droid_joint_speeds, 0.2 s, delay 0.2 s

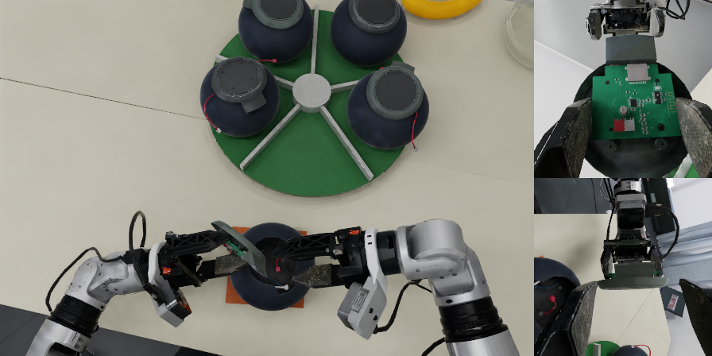R joints -69 -56 48 16 42 -58 77, 239 -33 240, -26 89 -39, 23 44 87, 58. L joints -19 39 -14 9 22 -66 -1, 251 47 194, 30 -88 36, -22 -43 -88, 56. Camera 140 -23 842, 32 7 -95, 21 -98 0

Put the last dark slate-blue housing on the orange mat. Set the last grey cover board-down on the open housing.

[0.01, 0.14, 0.04, -0.05, -0.19, 0.07, -0.15, 0.27, -0.01, -0.01, 0.00, 0.01, 0.01, -0.01, 0.00, 0.51]
